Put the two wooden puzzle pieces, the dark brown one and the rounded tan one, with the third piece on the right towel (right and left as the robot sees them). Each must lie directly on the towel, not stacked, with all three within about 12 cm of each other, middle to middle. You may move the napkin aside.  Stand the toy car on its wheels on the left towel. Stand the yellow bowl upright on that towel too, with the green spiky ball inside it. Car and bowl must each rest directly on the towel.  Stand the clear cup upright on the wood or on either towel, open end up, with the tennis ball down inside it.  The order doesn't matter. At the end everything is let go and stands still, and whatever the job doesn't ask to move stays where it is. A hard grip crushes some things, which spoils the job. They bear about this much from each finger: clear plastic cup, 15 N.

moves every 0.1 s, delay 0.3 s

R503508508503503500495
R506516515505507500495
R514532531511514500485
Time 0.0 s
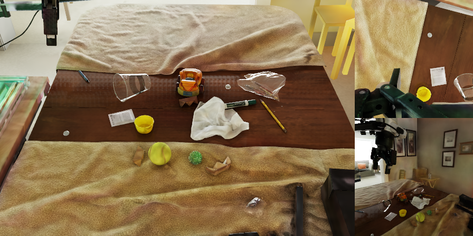C541 R426615447481598507479489597089e322535462

R520545542514520500489
R524555551517524500479
R526560554519526501488
R526561556519528501477
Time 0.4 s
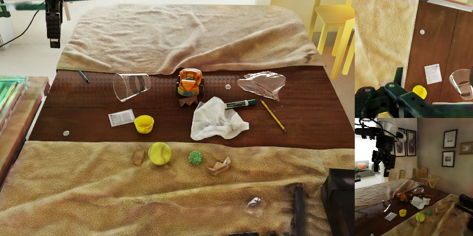C541 R428620452482597515486482597077e324535462

R526560556519528501486
R526559555519528501477
R526559555519528501484
R526559554519529501485
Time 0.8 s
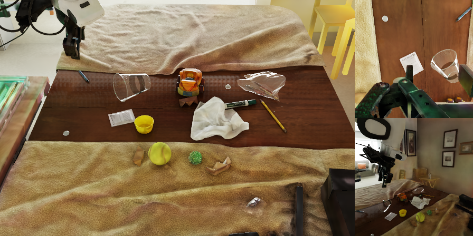C541 R435637469488592538510463592057e332533461

R526560553519528501491
R525562550520529501500
R525563546521530501500
R523561537515523501500
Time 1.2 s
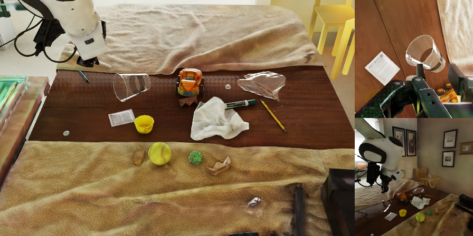C541 R443654487502581559535444575035e344533461

R521560530509516501500
R517550519503509501500
R517540512500504500500
R515525506
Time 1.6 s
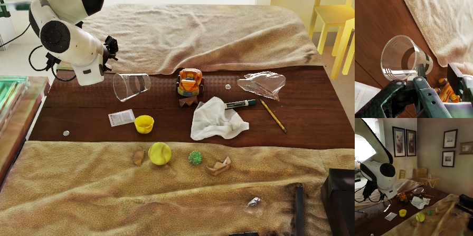C541 R448671503519566572554431549034e362535464

R514513502
R511504501
R509500501
R508499501
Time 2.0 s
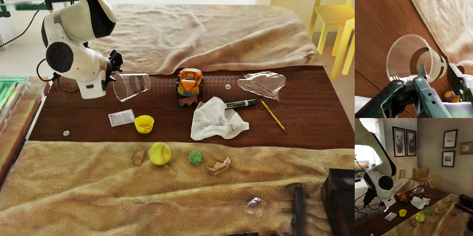C541 R449682506522565573557431544034e375539468

R507499501
R505500501
R503501501
R501502501
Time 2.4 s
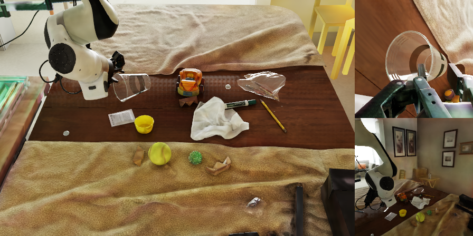C541 R451683506522565573557431544034e376540468

hold
hold
hold
hold
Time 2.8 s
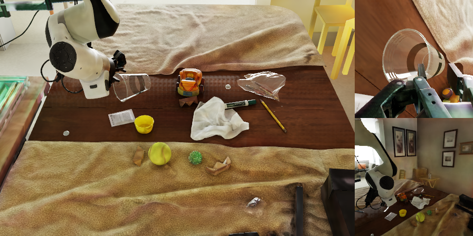C541 R452683507523565572556430545034e376540468

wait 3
R500502508500502500500
R499504517500504500500
R501511524500503500500
R501518528
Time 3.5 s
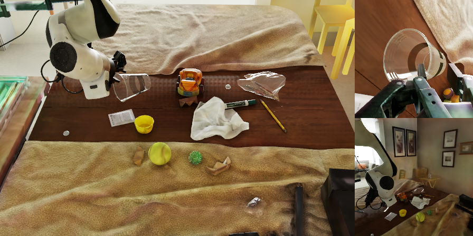C541 R452683507523565572557431545034e377540469

R503521525
R506522521
R507516512
R506510505
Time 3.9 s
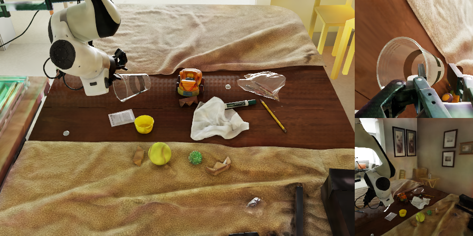C541 R452685513526565572558430542034e378540471

R504505501
R503501499
R502499499
R501499499
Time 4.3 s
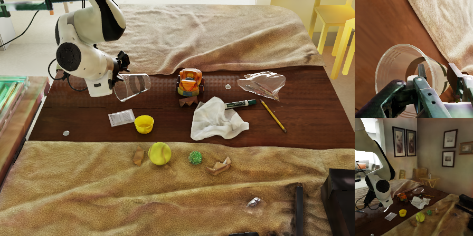C541 R453690518525565572558431543034e384544474

hold
hold
hold
R502495502
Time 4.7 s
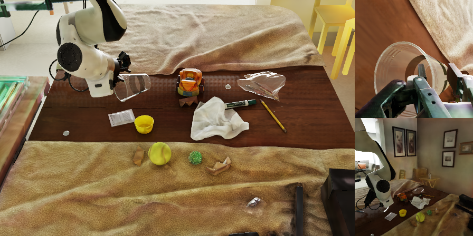C541 R454690518525565571558431543034e384544474

R505492503
R509486506
R511482509
R513478513
R514476516
R517476518
R518478519
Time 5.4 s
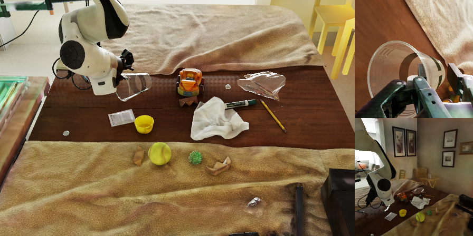C541 R457688519527565571557430543034e384544474

R522482519493503505500
R524487519487506508500
R525493520481508509488
R525496522479509509488
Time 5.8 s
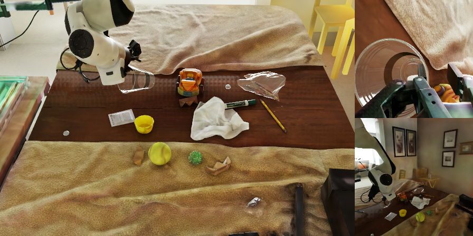C541 R464683524527565571557430542034e382543476

R525501521479509509490
R527507519479509508500
R528513516480508508500
R528517513480508507500
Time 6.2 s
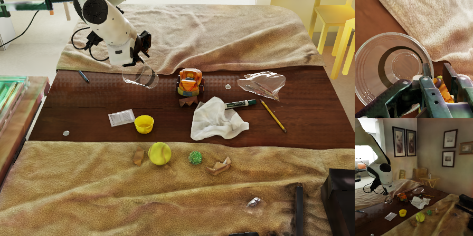C541 R471680529527579555565443550022e381543481

R526519509482507507500
R523519507483506506500
R521517506485505505507
R518516506487504505507
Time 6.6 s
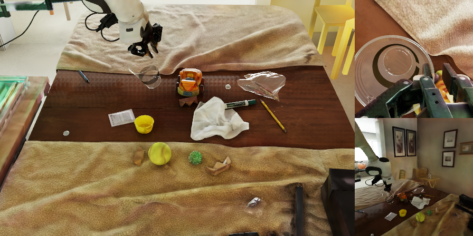C541 R477680534524589538572457555022e382546487

R515515505490503506513
R512514503492503506508
R510513501493502506515
R509511500494501505509
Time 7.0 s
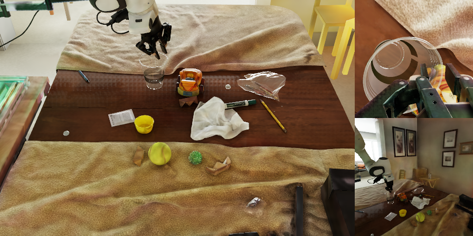C541 R484684538524595522575467557029e384551497

R505509498495501505508
R501507497496501505500
R498506495497501505500
R496505495498500505500
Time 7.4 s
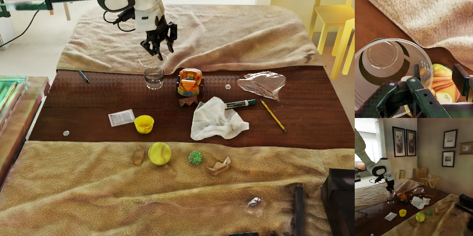C541 R488685540523596517577471557046e385554502

R495505494498500505500
R495505494498500505500
R496504495498501504500
R498503497499501503500
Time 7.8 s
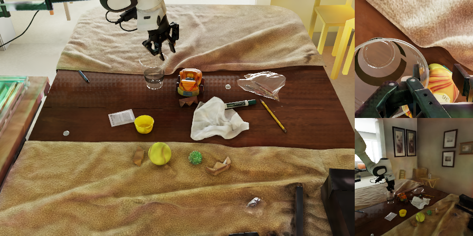C541 R489686541523596516577472557046e385556503

R499502499
hold
hold
hold
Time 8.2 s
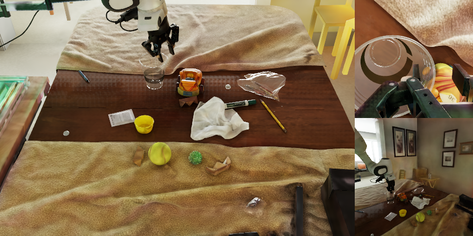C541 R488687539520597515578475557046e386556503

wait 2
R497489498
R495478496
R488466479
R480456463500500501500
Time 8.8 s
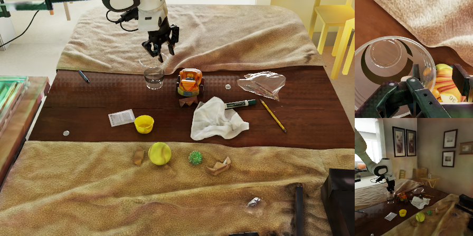C541 R488687539519597514579476557046e386556503

R472465441499502505516
R465478426498505508516
R463495419497506509524
R464508419497505509515
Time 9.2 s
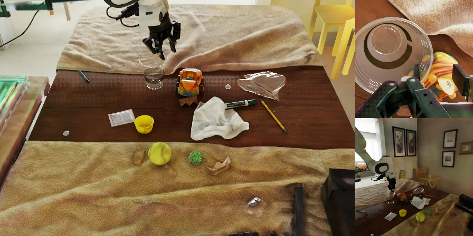C541 R489681533520597512579477558047e383553501

R466515421498505509518
R469518423498504508510
R471519424498503508509
R473519425498503508500
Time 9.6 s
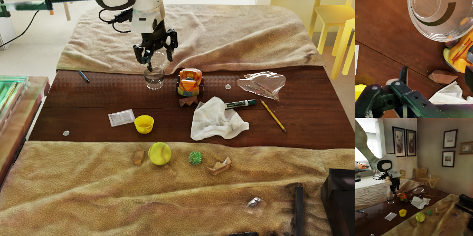C541 R483679509512599505584487553073e381547492

R476521434498502507500
R479524442499501506500
R485526462500500503500
R489528478
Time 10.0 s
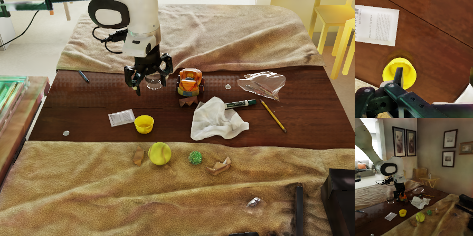C541 R477686484504600501588496547082e384547487

R493521494
R497514502
R500507504501498497500
R502503504502498497500
